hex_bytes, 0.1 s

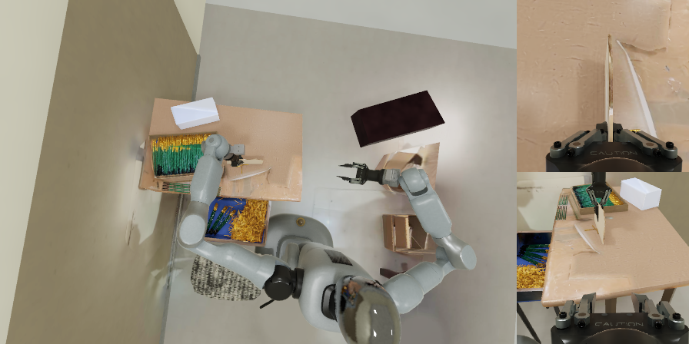R 375 1145 104, -79 59 18, 22 0 97, 48. L -79 1273 163, 30 95 -10, 0 -10 -100, 5. Camera 1321, 0 100 9, 100 0 0

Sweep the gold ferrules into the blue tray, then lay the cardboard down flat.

8008008008008008008547FE8D2810800800800F67
